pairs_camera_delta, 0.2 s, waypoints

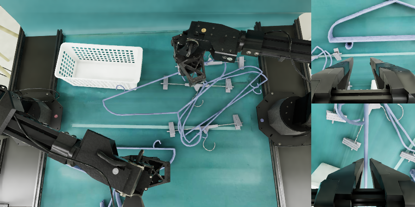R 94 -106 666, 3 24 97, 35 91 -23, 3. L -44 170 541, -1 24 97, -100 -2 0, 23. Camera 799, -1 -26 -97

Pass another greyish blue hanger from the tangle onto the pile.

R: position x=-13 y=+36 z=-13 rotation rx=-0.8 ry=+0.6 rz=+4.4 grip=-3 | L: position x=+30 y=-28 z=+2 rotation rx=-0.6 ry=+0.8 rz=+1.3 grip=+1
